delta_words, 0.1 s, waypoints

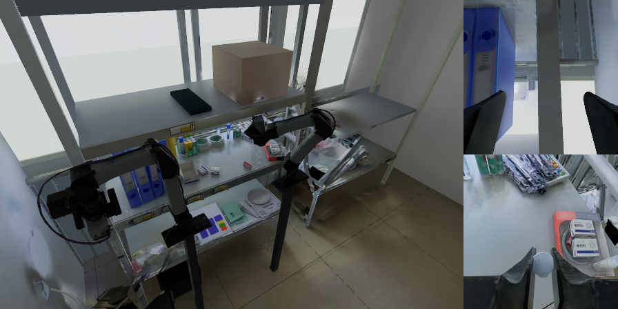R 162 736 1205, 2 28 96, 98 -19 4, 17. L -499 668 620, -27 87 40, -85 -2 -52, 87. Camera 901, 0 58 82, 100 0 0

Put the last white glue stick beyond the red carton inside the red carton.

R right 37 down 19 away 15 cw 6 tipleft 12 close 6 L right 0
